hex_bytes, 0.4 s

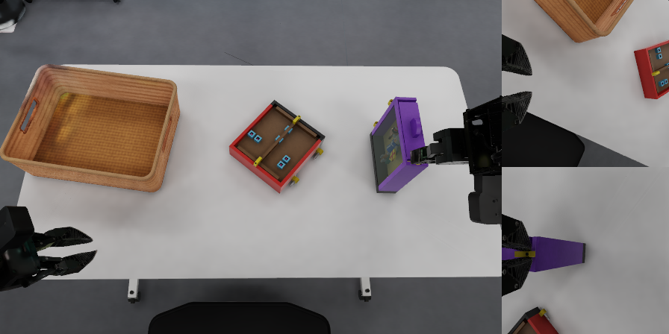R 361 673 302, -2 96 26, -100 -1 -3, 8. L -300 712 127, 50 82 28, 50 0 -87, 21. Camera 872, 2 92 39, 100 -2 0

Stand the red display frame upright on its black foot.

8077FD71C7F780A804BA497876E90685B7A9B2C9DD
